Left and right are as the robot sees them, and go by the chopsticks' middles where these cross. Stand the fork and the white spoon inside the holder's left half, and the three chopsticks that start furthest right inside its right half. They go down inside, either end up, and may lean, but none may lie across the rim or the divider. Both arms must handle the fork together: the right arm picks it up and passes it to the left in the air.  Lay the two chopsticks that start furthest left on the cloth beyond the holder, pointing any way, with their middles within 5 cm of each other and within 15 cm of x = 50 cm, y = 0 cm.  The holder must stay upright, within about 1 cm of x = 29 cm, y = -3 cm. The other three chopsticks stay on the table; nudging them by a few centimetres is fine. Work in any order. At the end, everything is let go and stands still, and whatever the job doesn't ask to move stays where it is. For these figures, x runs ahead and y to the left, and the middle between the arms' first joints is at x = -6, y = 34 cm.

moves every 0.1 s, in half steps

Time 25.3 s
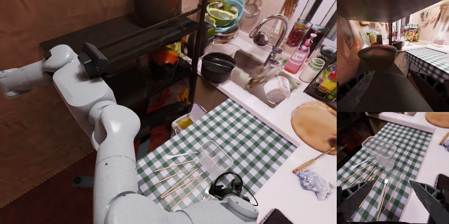C551 R553692301520584551592502461082e477596256 L414689479592526529530500404083e328637397

R500504502e504498502
R503514506e513496506
R505528511502504500500e527492511
R505544513502508500500e538490517
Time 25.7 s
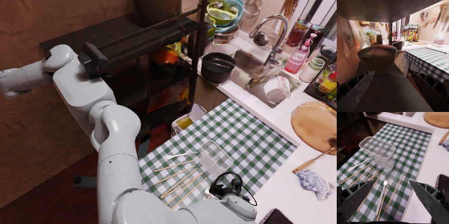C551 R554695303522583552591502458082e480595258 L414689479592526529530500404083e328637397

R499560510502510502500e548492522
R491574507502514504500e556500525
R484588498499518506500e557506527
R477596487497522506500e557516527
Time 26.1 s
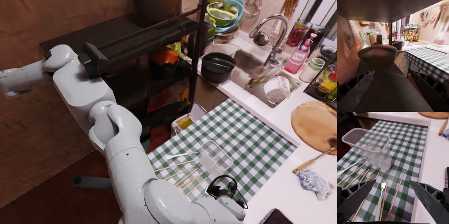C551 R555709304529582550585502447082e490595263 L414689479592526529530500404083e328637397

R469602472495528507500e554524524
R461602457495530507500e546530521
R454596446493530507500e538534519
R451584438489530507500e529532513
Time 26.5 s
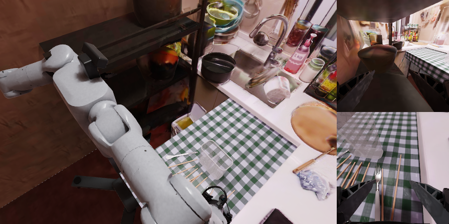C551 R549727295538584539570502429082e499600267 L414689479592526529530500404083e328637397

R451570440489526507500e521528508
R459552451491520505500e513524506
R471532469494512503500e508516503
R487512488e504506502
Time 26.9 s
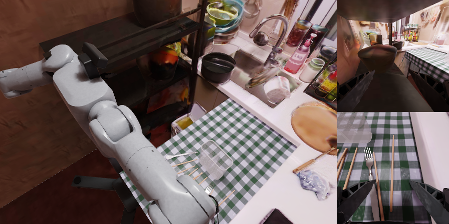C551 R543736286540587530561500421082e501604268 L414689479592526529530500404083e328637397

R496504500
hold
hold
hold
hold
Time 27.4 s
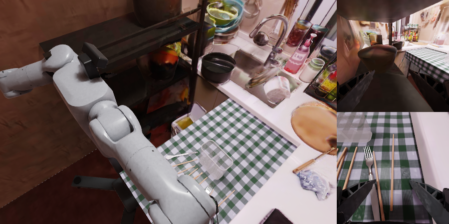C551 R543736286540587530561500420082e502604268 L414689479592526529530500404083e328637397

R500500502500500498460
R500500504500502498460
R496500504500502500460
R496500502500500502469
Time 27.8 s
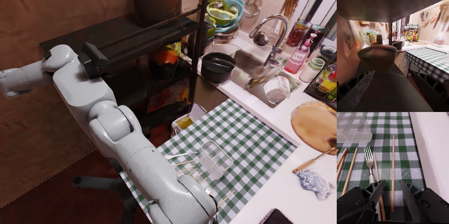C551 R543736287541586529560499420031e502604268 L414689479592526529530500404083e328637397

R500502500500500500481
R502504500500500500493
R500508500
R500508500
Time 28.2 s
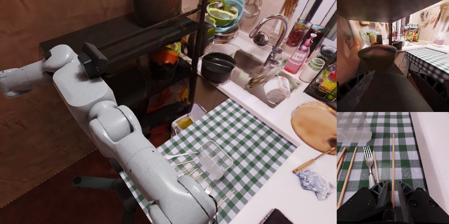C551 R543737287541587529560499420018e502605268 L414689479592526529530500404083e328637397

R500508500
R500508498
R500508500
R500508500
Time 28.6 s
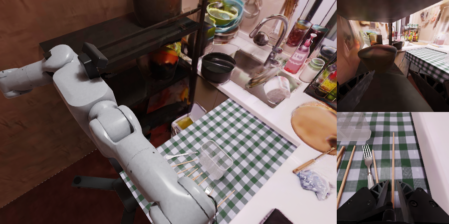C551 R543739287541587529560499420018e502607268 L414689479592526529530500404083e328637397

R500504500
R500504498
R500504498
R498506500
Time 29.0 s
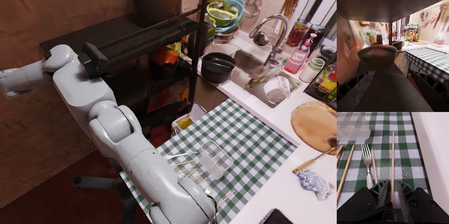C551 R543740287541586529560499420018e502607267 L414689479592526529530500404083e328637397

R498506500
R500506500
R500506500
R500500500
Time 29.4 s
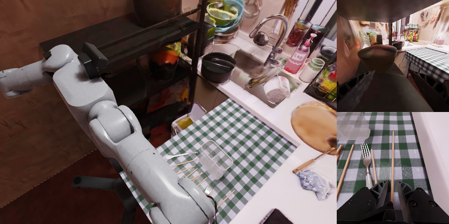C551 R543740287541586530560499420017e502608267 L414689479592526529530500404083e328637397

R500500500
R500498500
R498496500
hold
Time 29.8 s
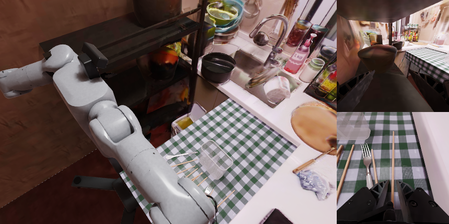C551 R543740287541587529560499420017e502608267 L414689479592526529530500404083e328637397

R500498498500500500483
R500500498500500500483
R500500500500500500495
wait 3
R498482500
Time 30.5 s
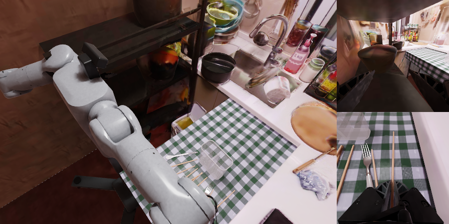C551 R543739287541587530560499420005e502606268 L414689479592526529530500404083e328637397

R498464500
R502440496
R502424496
R503448494
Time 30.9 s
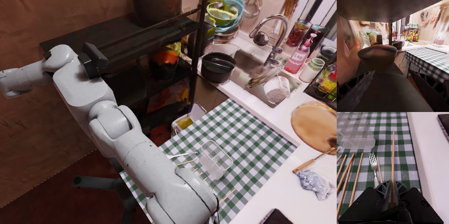C551 R543728287541586530560500420005e501597269 L414689479592526529530500404083e328637397

R503482494
hold
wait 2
R504468502488488503496
R509438505475478505496
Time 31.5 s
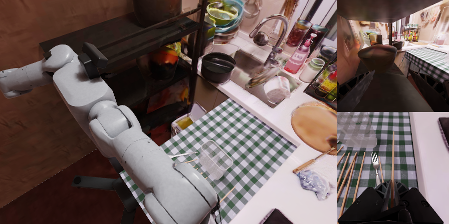C551 R542724288537589526564496424005e500591271 L414689479592526529530500404083e328637397

R529410509472476501496
R529402511471474503496
R532396516471474503496
R536394518471474503496
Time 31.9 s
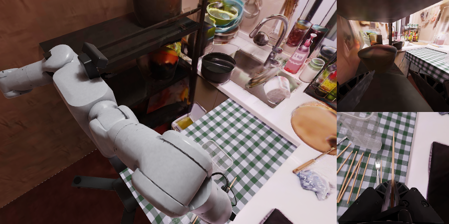C551 R547705290529595514577485438005e496574279 L414689479592526529530500404083e328637397

R535394524470472503496
R537394526470472503496
R535398530471474503496
R535402528470474503496
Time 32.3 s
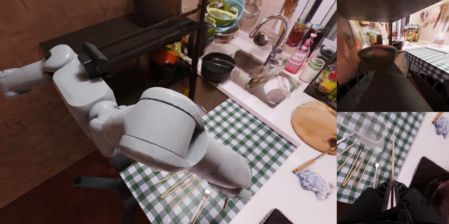C551 R553685296524597499588477458005e491561291 L414689479592526529530500404083e328637397

R531412532469472504496
R528418533470472503496
R522428535470474503496
R516436534469474504496
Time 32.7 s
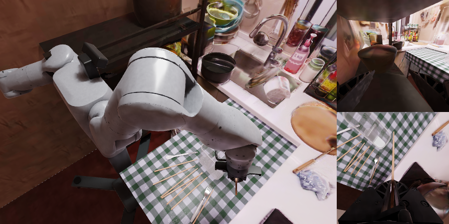C551 R557670303522596483595475481005e489553304 L414689479592526529530500404083e328637397

R512448534469472504496
R510456533469472504496
R506466531469474504496
R507470527469474504496
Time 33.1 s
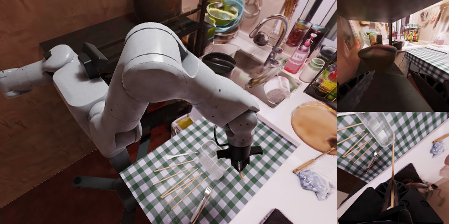C551 R559662309523592467597477505005e488550318 L414689479592526529530500404083e328637397

R502478520469474504496
R502484516469474504496
R504500519477480505496
R509512523483484504496
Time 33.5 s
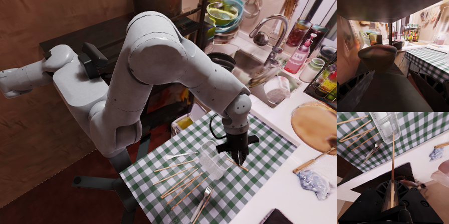C551 R559660313527585455596482524005e488551329 L414689479592526529530500404083e328637397

R512516521483486504496
R512516521483486504496
R509510513490492501496
R506510515492492501496
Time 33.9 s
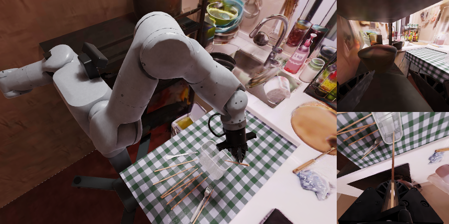C551 R561662316529582450594487532005e491553335 L414689479592526529530500404083e328637397

R510512521488490503496
R511516525486486502496
R509518523486486502496
R508512517490490503496
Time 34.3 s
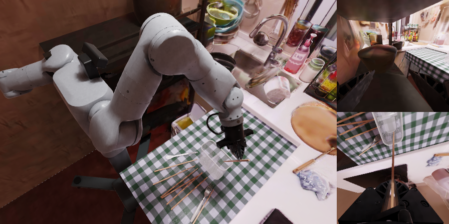C551 R563665320531578445591492540005e494557342 L414689479592526529530500404083e328637397

R508512519490490503496
R508516521488490503496
R505520525486488502496
R507518525488488503496
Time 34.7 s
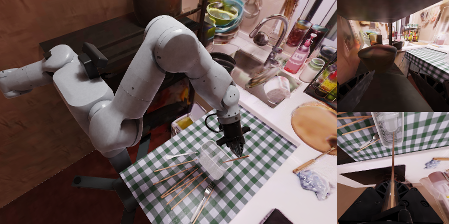C551 R565668324534574442588497547005e496560348 L414689479592526529530500404083e328637397

R506516521490490503496
R506516521488490503496
R505518523488488503496
R505520525488488503496
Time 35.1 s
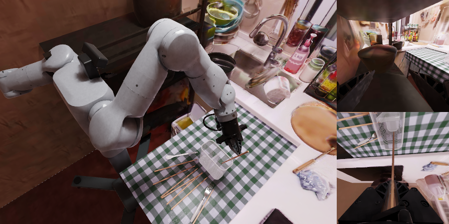C551 R566671328537569438584502554005e497565354 L414689479592526529530500404083e328637397

R505520523488490503496
R505522525488488503496
R502514516492492501496
R497518508
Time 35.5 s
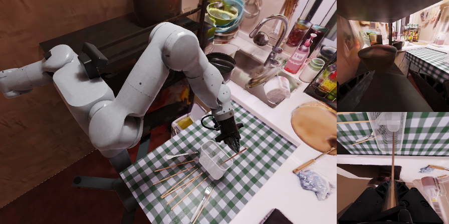C551 R567675332540566436581507558005e498569359 L414689479592526529530500404083e328637397

R498524504
R498532504
R498532504
R498532504
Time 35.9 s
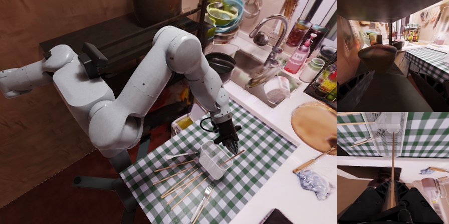C551 R566680332540565436581507558005e500572360 L414689479592526529530500404083e328637397

R498532504
R498524504
R496524504
R498528504
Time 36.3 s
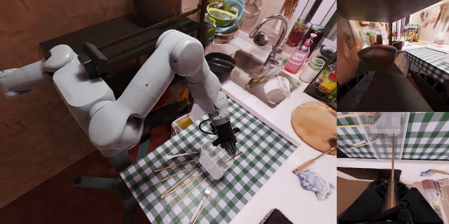C551 R566685332540565436581507558005e502576362 L414689479592526529530500404083e328637397

R496532504
R498532504
R498532504
R496534504
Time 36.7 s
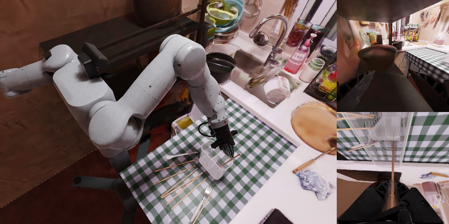C551 R565691333540565436581507558005e505580363 L414689479592526529530500404083e328637397

R496526504
R498512502500500500514
R500504502500500500512
R500502502502500500508
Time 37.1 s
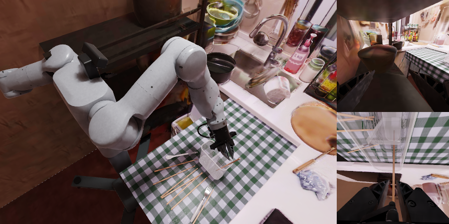C551 R565693333540565436581507558015e506581363 L414689479592526529530500404083e328637397

hold
hold
hold
R490486519
R480468534
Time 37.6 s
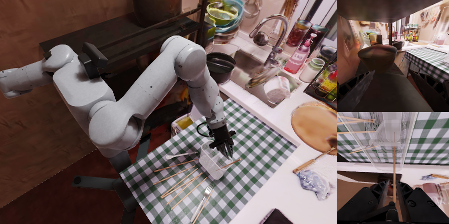C551 R563692335539566436582507557015e504579362 L414689479592526529530500404083e328637397

R477448505512508499500
R477438469527518497500
R482432429533526496500
R484432412532526498500
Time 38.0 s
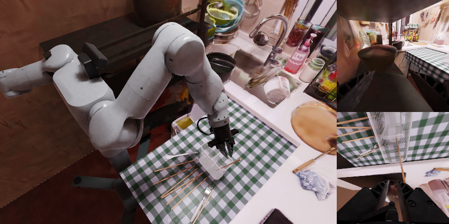C551 R559680327533576444588497548015e499565350 L414689479592526529530500404083e328637397

R483434403532526498500
R483434405533526496500
R488460444521516496500
R498486484506506499500
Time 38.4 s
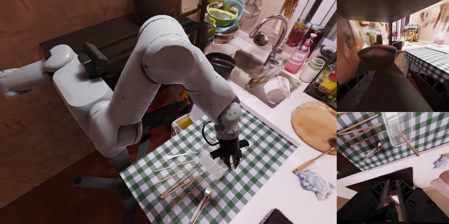C551 R556670313527585454593488534015e493554332 L414689479592526529530500404083e328637397

hold
hold
hold
hold
R500504496504502500500e503500494
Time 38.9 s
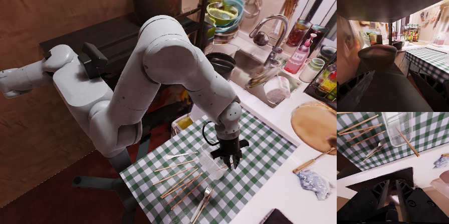C551 R556670313527585454593489534015e494554331 L414689479592526529530500404083e328637397

R501516488512506501500e509502477
R505532474524514503500e519508456
R504548462534520506500e530516435
R502562450541526507500e536524418
